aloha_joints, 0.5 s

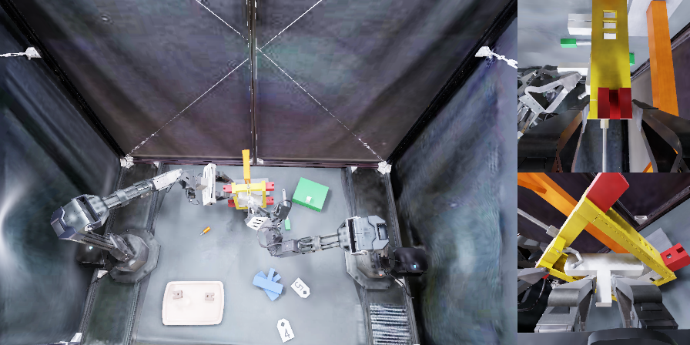R joints 1 19 23 87 -61 0, 176 0 138, 87 40 -30, 7 -68 -73, 18. L joints 43 -6 30 127 -36 73, 217 76 198, 7 -77 -64, 100 9 0, 42. Camera -241 -32 1236, 45 1 -89, 2 -100 0
[0.747, -0.107, 0.522, 2.218, -0.628, 1.276, 0.70, 0.011, 0.330, 0.401, 1.523, -1.069, -0.005, 0.30]

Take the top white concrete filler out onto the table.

[0.747, -0.107, 0.522, 2.218, -0.628, 1.276, 0.01, 0.112, 0.347, 0.394, 1.589, -1.145, 0.003, 0.00]
